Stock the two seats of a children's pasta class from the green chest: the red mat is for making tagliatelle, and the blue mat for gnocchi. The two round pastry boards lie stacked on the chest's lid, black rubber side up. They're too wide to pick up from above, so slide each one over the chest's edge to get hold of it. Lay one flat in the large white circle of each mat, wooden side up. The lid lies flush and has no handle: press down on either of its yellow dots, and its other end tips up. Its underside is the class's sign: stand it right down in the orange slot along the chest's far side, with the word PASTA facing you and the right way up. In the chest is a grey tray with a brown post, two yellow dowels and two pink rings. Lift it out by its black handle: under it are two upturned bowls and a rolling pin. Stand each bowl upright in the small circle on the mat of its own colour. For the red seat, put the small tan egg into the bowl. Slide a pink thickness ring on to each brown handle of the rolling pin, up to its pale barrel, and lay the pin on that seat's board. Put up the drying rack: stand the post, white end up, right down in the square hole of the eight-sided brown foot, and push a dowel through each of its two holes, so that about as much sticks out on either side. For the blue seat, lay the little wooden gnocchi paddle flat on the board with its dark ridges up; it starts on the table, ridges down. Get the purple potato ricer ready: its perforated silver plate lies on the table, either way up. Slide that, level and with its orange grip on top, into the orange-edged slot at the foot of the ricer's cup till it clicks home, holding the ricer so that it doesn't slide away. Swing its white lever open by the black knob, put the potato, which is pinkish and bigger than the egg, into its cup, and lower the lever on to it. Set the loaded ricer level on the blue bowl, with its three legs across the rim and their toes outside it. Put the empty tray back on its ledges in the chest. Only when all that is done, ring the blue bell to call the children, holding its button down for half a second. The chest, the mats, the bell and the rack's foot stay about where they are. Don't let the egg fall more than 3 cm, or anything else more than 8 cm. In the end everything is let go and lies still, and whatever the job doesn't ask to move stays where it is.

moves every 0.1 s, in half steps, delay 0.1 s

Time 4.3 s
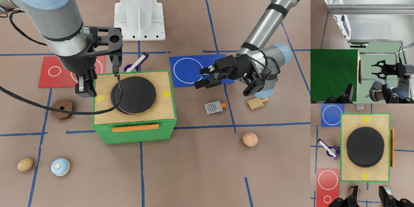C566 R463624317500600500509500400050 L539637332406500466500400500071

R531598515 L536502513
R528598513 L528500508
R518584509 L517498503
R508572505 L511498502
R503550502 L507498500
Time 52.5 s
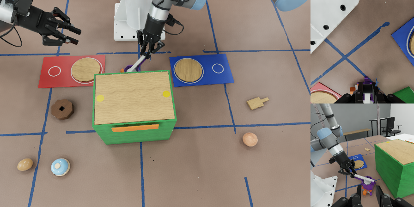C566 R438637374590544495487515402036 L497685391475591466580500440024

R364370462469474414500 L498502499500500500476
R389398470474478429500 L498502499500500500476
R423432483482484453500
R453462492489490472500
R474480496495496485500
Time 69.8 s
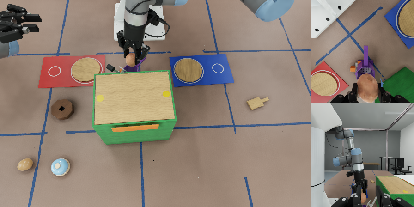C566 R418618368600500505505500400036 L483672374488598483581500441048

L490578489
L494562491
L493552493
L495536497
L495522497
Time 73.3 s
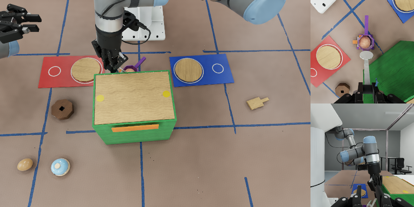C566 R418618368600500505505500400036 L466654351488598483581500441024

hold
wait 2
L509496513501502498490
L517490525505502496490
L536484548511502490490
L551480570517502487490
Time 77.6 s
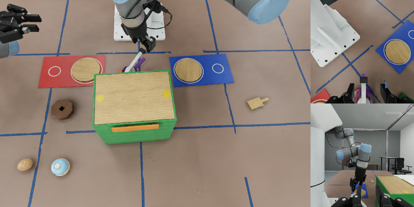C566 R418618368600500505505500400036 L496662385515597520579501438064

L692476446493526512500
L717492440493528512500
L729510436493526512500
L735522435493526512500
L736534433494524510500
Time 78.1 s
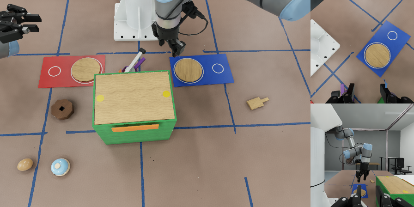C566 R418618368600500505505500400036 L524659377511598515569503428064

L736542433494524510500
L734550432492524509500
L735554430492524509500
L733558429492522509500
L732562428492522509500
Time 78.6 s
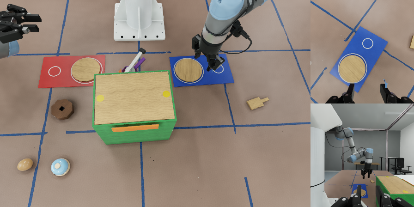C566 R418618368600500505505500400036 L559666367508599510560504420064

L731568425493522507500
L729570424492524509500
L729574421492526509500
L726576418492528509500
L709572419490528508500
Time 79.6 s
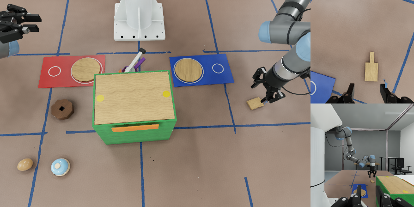C566 R418618368600500505505500400036 L618686345501600501537501407064

L525508487
L513504494
L507500497
L504500498
hold
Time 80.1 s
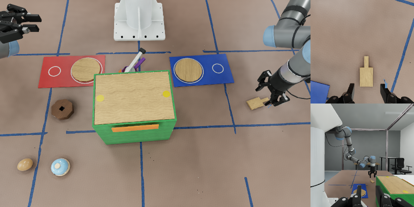C566 R418618368600500505505500400036 L622687343500600500534500406064

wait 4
L499512502
L497524501
L496552500500498500500
L491578499
L489580498
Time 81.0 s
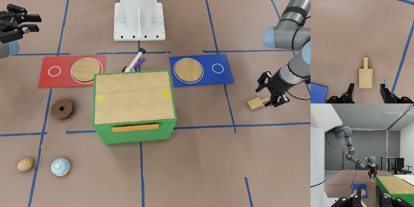C566 R418618368600500505505500400036 L623690343500600500534500406064

L489578498
L493564500
L493554500
L494538501
L494524501
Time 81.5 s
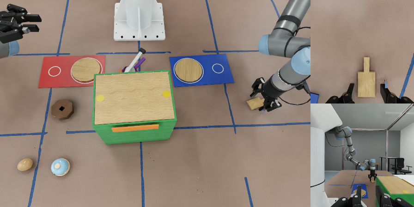C566 R418618368600500505505500400036 L622700342500600500535500406064

L496514502500498500460
L496508502500498500460
L496504502500500500460
L496504502
L497502501502500501460
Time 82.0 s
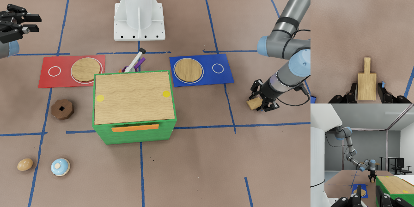C566 R418618368600500505505500400036 L622702342500600499535500406048

L497500501502500501460
L497500501502500501460
L497500501500500500460
hold
hold
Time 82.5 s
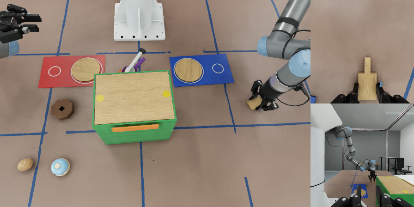C566 R418618368600500505505500400036 L622702342500600500535500406043

R514498500 L499486502
R528496501 L499474502
R569494503 L499444502499496502490
R607490506 L497420501498492503490
R656486508 L490414501495478511490
R692482510 L482418503492464516490
R719480512 L461418509487440528490
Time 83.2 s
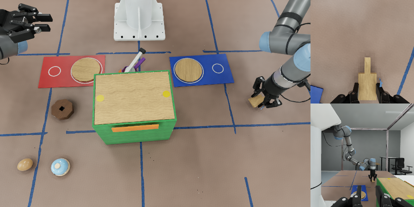C566 R429617368600500504504500400036 L621695343498600499539500408043

R734478515 L443414512486420538490
R743478515 L402402521488400554490
R747476516 L368390530492384566490
R731478515 L334386540503382575490
R712480515 L310386551511384580490
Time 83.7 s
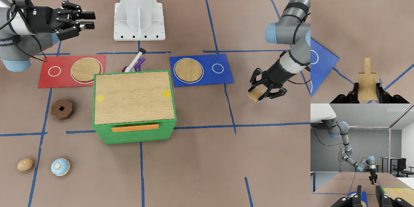C566 R463614369600500504504500400036 L610682345480597487573506431043

R670484512 L292386556522388585490
R628490510 L279386559532394588490
R585494508 L270388561542400590490
R551498506 L265388563549406592490
R527500503 L264390564559412594490
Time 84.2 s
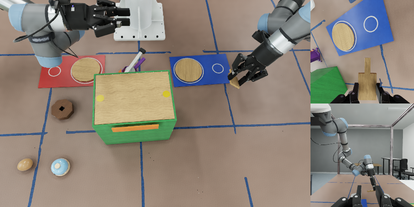C566 R487611371600500505505500400036 L582667351453585477588543479043

R513500501 L264390564566418594490
R507500500 L266392564576426593490
L272394562584434593490
L278394561594440594490
L283394560605446596490
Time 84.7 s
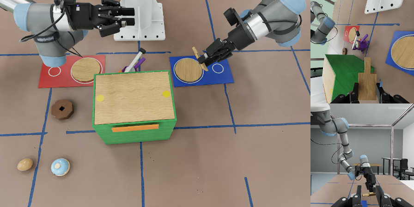C566 R490611371600500505505500400036 L546651361426563477555577533043

L297394557618456598490
L308392554629464600490
L341398547633476593490
L370404539633486588490
L404418529622496577490
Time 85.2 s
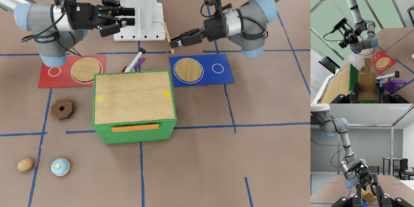C566 R490611371600500505505500400036 L517636368406531486506556583043

L430430522608502565490
L453448515582504549490
L470462510560504535490
L482476505537504523490
L491486504522502514490
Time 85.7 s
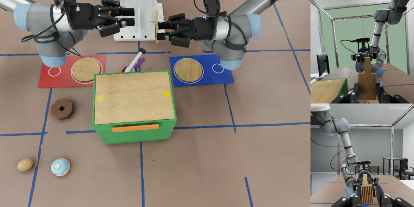C566 R490611371600500505505500400036 L506626372400504494495507600043

L494492501512502507490
L497496501505500503490
hold
hold
hold
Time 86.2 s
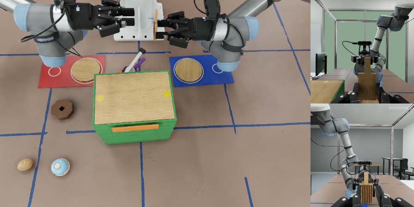C566 R490611371600500505505500400036 L505625372400500495495500600043

R511500502
R519498503
R549498505501498498500
R573498508
R586500509502496497500
R589498509
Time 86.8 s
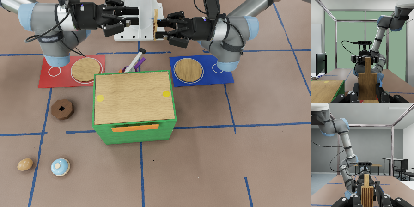C566 R494611371600499505505500400036 L505624372400500495495500600043

R578500507
R565500505
R545502504
R528502504
R517502503500500500464
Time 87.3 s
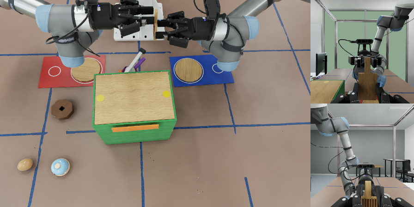C566 R505610372600498506506500400036 L505625372400500495495500600043

R508504503500500500464
R506504501500500500464
R504504500
R503504502500500500472
R502502501500500500486
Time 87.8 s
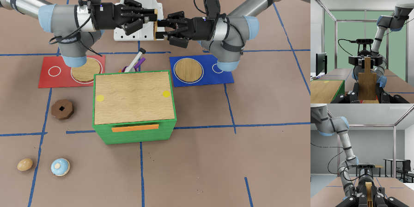C566 R506610372600498506506500400014 L505625372400500495495500600043

R502502501500500500486
R502502501500500500486
hold
L500500500500500500522
L500498500500500500522
L500498500500500500522
L500498500500500500522
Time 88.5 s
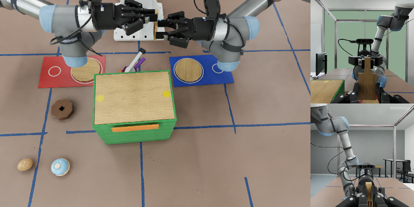C566 R507610372600498506506500400014 L505625372400501495495500600044

L512498500500500500521
L525500502500500500506
R484500499 L549500500499498497460
R471500498 L572500498498496492460
R462502497507500507490 L575500493493492477460
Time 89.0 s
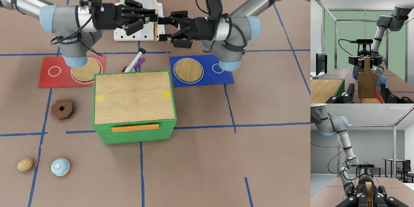C566 R507611373600498506506500400014 L508625372400501495495500600065

R455502496514500511490 L571500488489486465490
R455510496531502526490 L569502473482480442460
R455518496546504540490 L570502459478476425460
R469540497567512559490 L571502436478476411474
R479560499585520575490 L574502419481476403475
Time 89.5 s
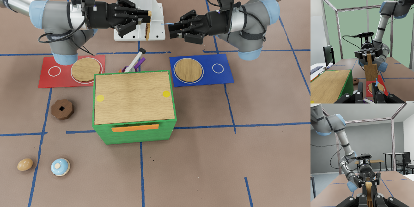C566 R501612372600507506505512401014 L518625369403522487488508599022

R512598500604534591490 L573500399487478397482
R540628504613548602490 L571498384492482396495
R576658507614562604490 L565496373498484397500
R602678514610574607490 L562494367503488401500
R623686518599584605490 L559490360511490403500
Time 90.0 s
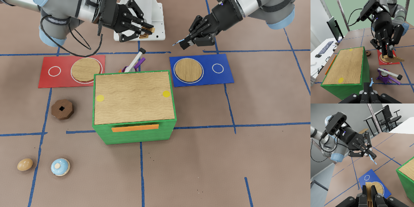C566 R505628372587549504472555421014 L527626354429565474486523596000

R635690518587592602490 L557488356518490407500
R644692519575600599490 L554486354526492410500
R648692520566606598490 L551484355534492412500
R644682519553612597490 L550486364541492420500
R638674518541616597490 L548484374547492425500
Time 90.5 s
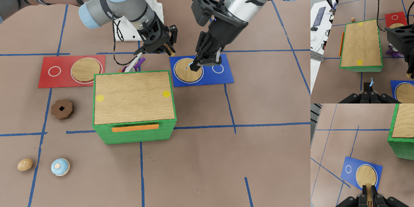C566 R526657374551586502417550476014 L535626332468592479492519598000

R615646516528608586490 L540484402542492441500
R595620515518598577490 L531484428536492454500
R568586512509576560490 L520486453524494470500
R549560509505558545490 L513490472515496483500
R529536506502538530490 L507494485508498491500
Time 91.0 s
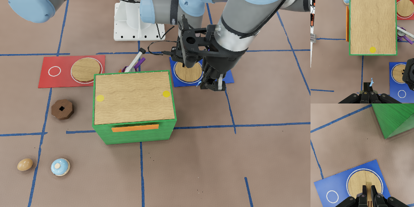C566 R542679376510600500405509531014 L540624319497600498491502600000

R517520503501522517490 L503496492
R508510503499512509490 L503496495
R504504500500506504490 L502498497
L502498497
hold
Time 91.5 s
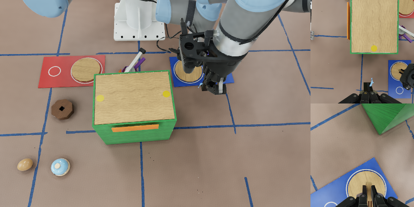C566 R545683376500600500409500542014 L541624317500600500491500600000

hold
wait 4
R500512500
R500526500
R500558500
R498586499
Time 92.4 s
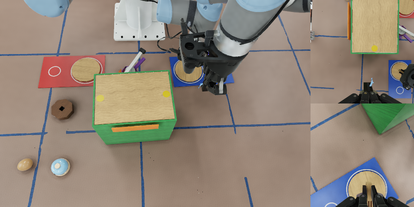C566 R545684376500600500410500543014 L541623317500600500491500600000

R498590499
R498584499
R500568500
R500554500
R500536500
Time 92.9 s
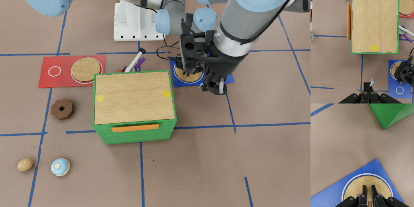C566 R545696376499600500410499543014 L541623317500600500491500600000

R500522500
R500512500500500500518
R500506500500500500518
R500502500500500500518
R500500500500500500518
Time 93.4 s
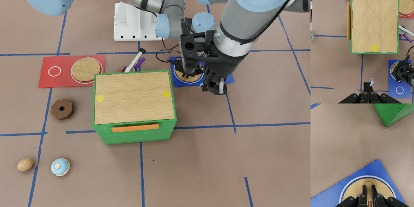C566 R545699376500600500410500543014 L541623317500600500491500600000

R500486500500500500517
R500472500
R498450499499494497509
R495434497496488495509
R488430493492470490509
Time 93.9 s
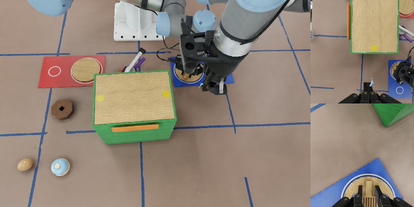C566 R546697377500600500409500542031 L541624317500600500491500600000

R481428488486452484509
R468416483476426478505 L488500504
R456402480469404471500 L479502508
R428376469455382467500 L458492518
R402352460443364467500 L443484528
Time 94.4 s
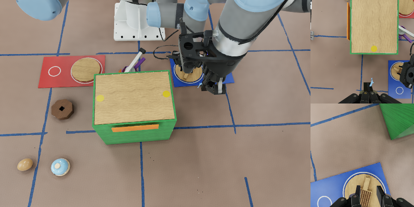C566 R543685375510599493402511514040 L540624317500600500491500600000

R375336450432360469500 L427492530
R355326442424360471500 L416502532
R337328436418368477500 L401538525
R327330434413374481500 L391570519
R317336430407382486500 L395590512
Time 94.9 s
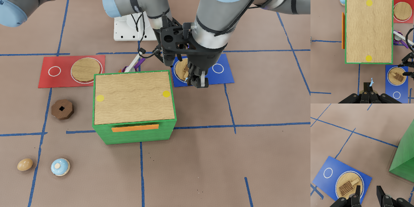C566 R526663368537590478421519442040 L529624322500600500491500600000

R311342429402388491500 L403600508
R303354426395394493500 L429596505
R297362425392400496500 L451588502
R291378423382404499500 L471570501
R285392422376408502500 L484552499
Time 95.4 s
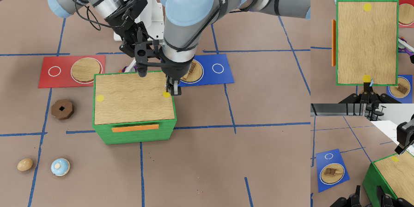C566 R498641357560572465468482407040 L517638323500600500491500600000

R280416421364414507500 L494540499
R276438421354418510500 L498530499
R287474425351428512500 L501524498
R297508429349438514500 L503522499
R327532441364452514500 L503518499
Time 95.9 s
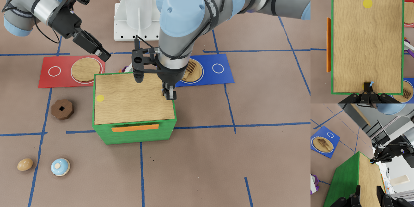C566 R467630345577545455507423436040 L515644323500600500491500600000

R351548451378464513500 L503516499
R387546465406474510500 L502512501
R417538474429482508500 L502510501
R447526483455490505500 L502506501
R467514489473494502500 L502504501
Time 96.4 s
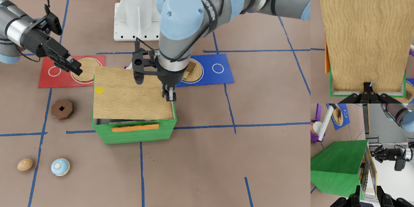C566 R447636338585521452520402492040 L515646323500600500491500600000

R483506494485498502500
R490502496493500500500
R495500497
hold
hold
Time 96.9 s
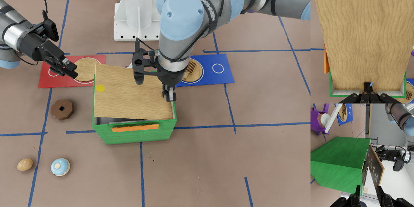C566 R444637337585517451520402501040 L515646323500600500491500600000

hold
hold
hold
hold
R512492500500500504500
R522482499499500506500
